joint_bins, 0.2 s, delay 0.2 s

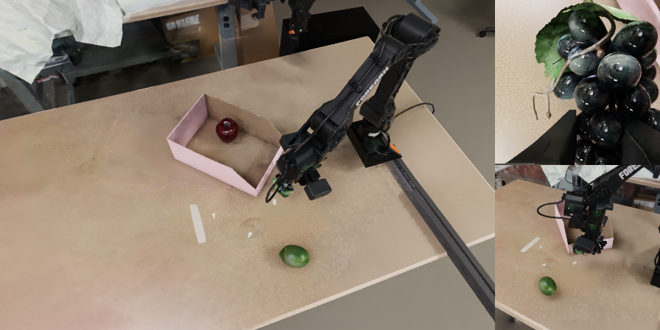R joints 22 94 51 -40 9 15, 276 81 112, 17 -12 -98, 10 -99 13, 21. Camera 535 447 878, -16 -50 -85, -95 31 0

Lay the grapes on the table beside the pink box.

127 139 122 145 128 128 49
